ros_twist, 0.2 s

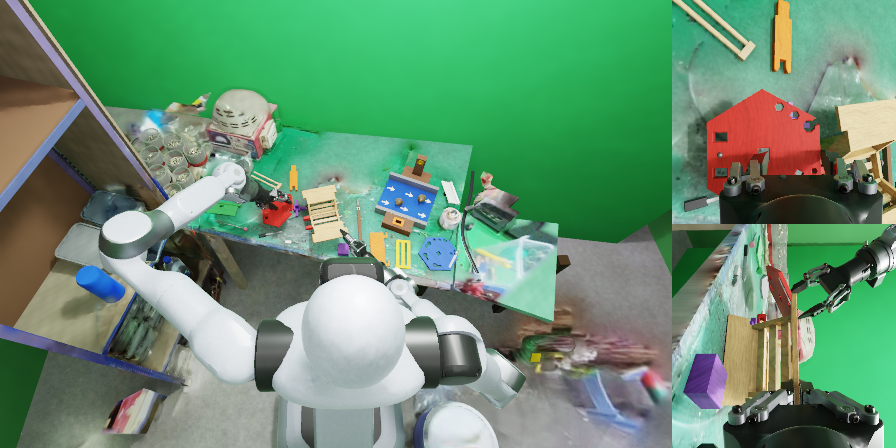R 467 -12 95, 79 61 0, 0 0 100, 6. L 574 191 100, 22 -45 -87, 7 -88 47, 58. Camera -128 30 1247, 48 -2 -88, -2 -100 1

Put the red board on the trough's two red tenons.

right_twist: {linear: {x: 0.000, y: 0.000, z: 0.000}, angular: {x: 0.00, y: 0.00, z: 0.00}}
right_gripper: {position: 0.000}
left_twist: {linear: {x: -0.030, y: -0.022, z: 0.066}, angular: {x: -0.68, y: -0.11, z: 0.03}}
left_gripper: {position: 0.044}
